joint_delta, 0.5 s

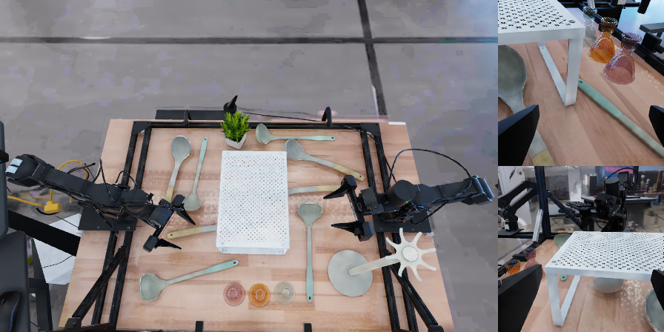R joints 12 1 0 0 1 4, -39 -218 195, -16 99 -2, 99 16 -7, 80. L joints -16 30 1 8 12 -1, -96 217 115, -42 -83 -38, -91 41 10, 80. Camera -283 4 1034, 42 2 -91, 1 -100 -1

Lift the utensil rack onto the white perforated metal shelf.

R603506617330495476500
